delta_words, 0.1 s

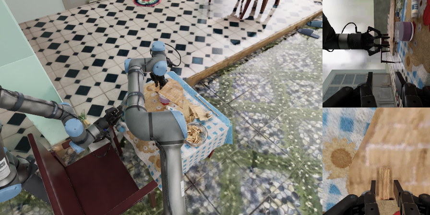R -15 973 951, 0 100 0, 77 0 -63, 30. L -235 936 729, 64 0 77, 0 100 0, 37. Camera 1087, 0 78 62, 100 0 0

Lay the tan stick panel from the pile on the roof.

R up 24 near 2 tipaway 0 L close 1
